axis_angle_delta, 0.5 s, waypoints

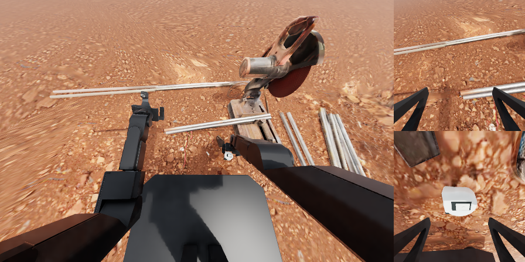R 474 -220 69, -20 2 -98, -16 -99 1, 90. L 617 268 403, 86 8 -51, 2 -99 -13, 100. Base. Camera 217 24 862, 49 0 -87, 1 -100 0

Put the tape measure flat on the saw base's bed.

right position: -0.5 -0.1 -2.4; rotation: -0.11 -0.87 -0.48 1.5; gripper: 8.9
left position: -0.1 0.0 -0.4; rotation: -0.17 0.99 0.00 0.4; gripper: 9.9
